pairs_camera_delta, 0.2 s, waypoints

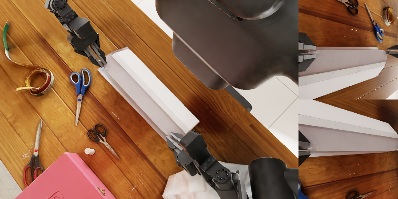R -163 -126 744, 44 66 61, -74 65 -17, 9. L 71 120 671, -50 -34 80, 74 -64 19, 9. Camera 754, 0 -27 -96

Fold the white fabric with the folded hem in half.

R: position x=-2 y=+4 z=+3 rotation rx=-0.2 ry=+0.0 rz=-0.2 grip=-9 | L: position x=-2 y=+4 z=+5 rotation rx=+0.1 ry=+0.0 rz=+0.0 grip=-9
